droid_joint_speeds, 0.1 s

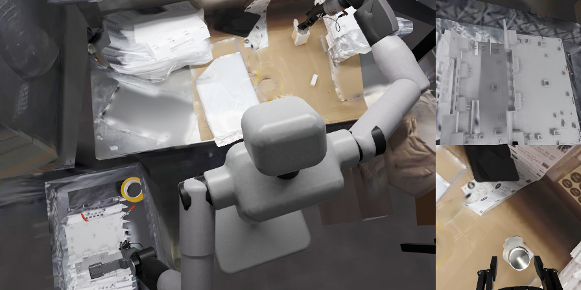R joints 55 58 -47 -79 17 59 61, 530 -334 155, 32 26 -91, 63 -77 0, 53. L joints 69 17 -30 -93 -100 4 15, -49 568 -131, 25 42 -87, 97 -5 25, 7. Camera -113 200 1357, 23 -7 -97, -30 -95 0

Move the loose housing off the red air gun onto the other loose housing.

[0.00, 0.00, 0.00, 0.00, 0.00, 0.00, 0.00, 0.23, 0.15, -0.45, -0.04, 0.14, 0.37, 0.07, -0.36, 1.00]
